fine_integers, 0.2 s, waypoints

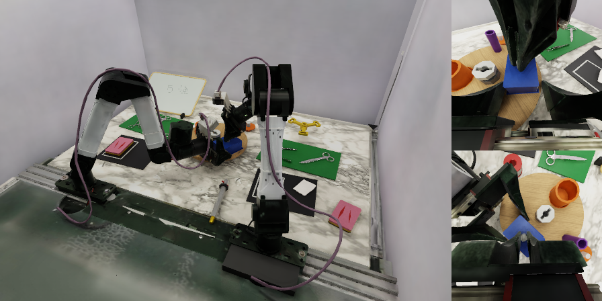R 353 -46 85, -19 73 -66, 97 26 0, 16. L 324 -39 45, 84 -52 -16, -53 -85 0, 87. Camera -473 -370 673, 75 29 -59, 37 -93 0
35292,-4615,8507,-14510,-18925,-6640,1571,32382,-3926,4452,20735,-5933,17669,8694

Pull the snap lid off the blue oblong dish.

35277,-4597,8503,-14501,-18910,-6651,0,32684,-3822,5048,20578,-5682,17917,8760
